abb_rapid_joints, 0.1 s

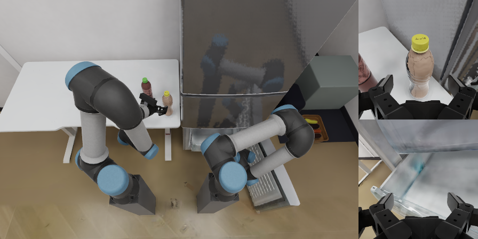R joints -248 0 122 -178 -37 -104, 390 -322 160, 61 62 -49, 48 -79 -39, 85. L joints -219 -66 152 -232 -87 -2, 446 73 606, 66 -48 -57, -59 -81 0, 85. Camera -191 -20 1560, 49 -1 -87, -2 -100 0
T_ROB_R: MoveAbsJ [-247.9,0.1,122.1,-177.8,-36.6,-103.8], vmax, fine, tool0;
T_ROB_R: g_MoveTo 84.9;
T_ROB_L: MoveAbsJ [-219.4,-65.5,152.4,-231.9,-87.4,-1.8], vmax, fine, tool0;
T_ROB_L: g_MoveTo 85.0;

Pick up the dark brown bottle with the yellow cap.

T_ROB_L: MoveAbsJ [-218.7,-56.1,144.0,-233.0,-87.9,-1.4], vmax, fine, tool0;
